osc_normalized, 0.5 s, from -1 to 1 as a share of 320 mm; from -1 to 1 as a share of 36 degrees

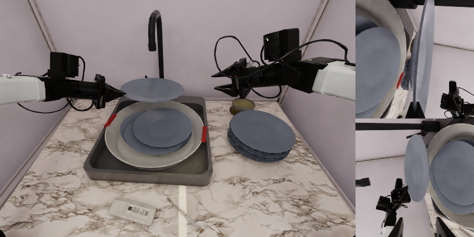R 419 -124 299, 50 77 -40, -24 -32 -92, 37. L 463 195 222, 46 -80 -37, 28 -27 92, 3. Camera -79 1 563, 77 -1 -64, 0 -100 2

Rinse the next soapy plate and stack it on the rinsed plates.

[0.066, 0.109, 0.013, 0.002, -0.012, 0.014, 0.19, 0.004, 0.004, -0.040, 0.027, 0.086, 0.024, 1.00]
